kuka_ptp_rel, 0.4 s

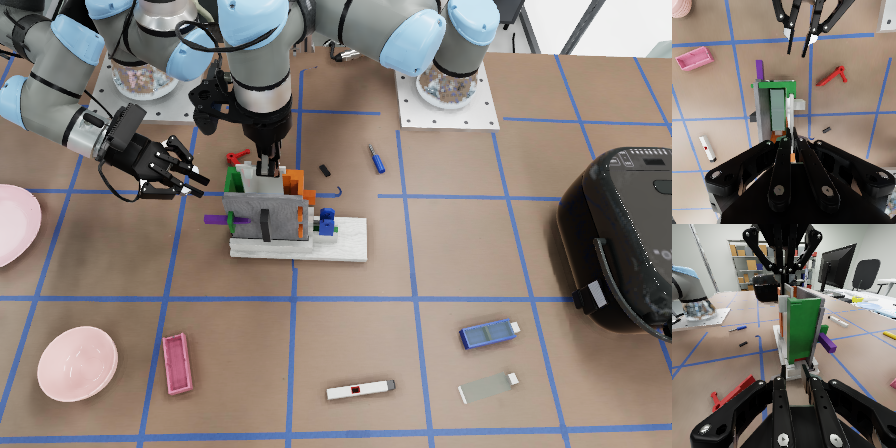R joints 57 -95 148 -112 -33 -126, 372 -183 120, 23 85 -47, 97 -25 1, 27. L joints -123 -101 -98 -70 91 59, 395 -40 209, 0 1 -100, -100 6 0, 5. Camera 826 17 823, -47 7 -88, 2 100 7

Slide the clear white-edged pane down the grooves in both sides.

R: GRIP(27.1)
L: PTP_REL {A1 0.08, A2 -0.33, A3 -0.53, A4 0.86, A5 0.00, A6 0.08}
L: GRIP(0.0)
